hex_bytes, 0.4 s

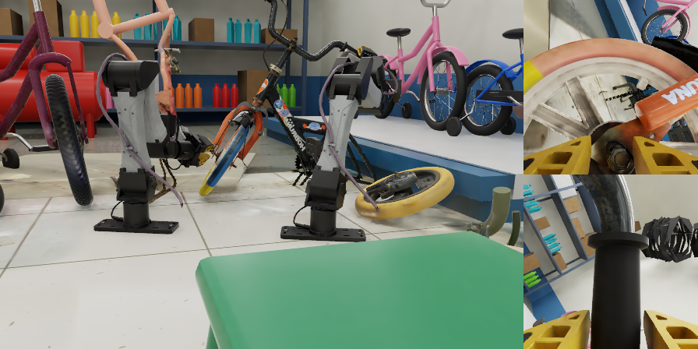R 313 -87 1537, -27 -58 77, 45 -78 -44, 34. L -168 218 1417, 65 15 74, 46 -86 -23, 26. Camera 361, 0 20 98, 100 -1 0

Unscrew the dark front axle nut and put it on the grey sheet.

80180680480E7F7807FFF7F67F78068108047FAC01
